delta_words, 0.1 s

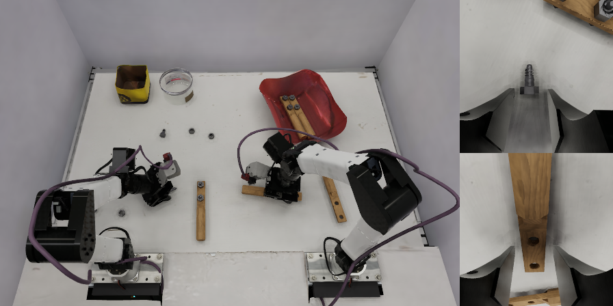R 187 955 385, -13 99 1, 14 1 99, 47. L -204 959 397, 63 72 30, 44 -1 -90, 42. Camera 978, 0 87 49, 100 0 0

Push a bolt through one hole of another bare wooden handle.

R right 0 tipaway 0 open 1 L left 1 up 1 away 2 tipaway 0 open 1
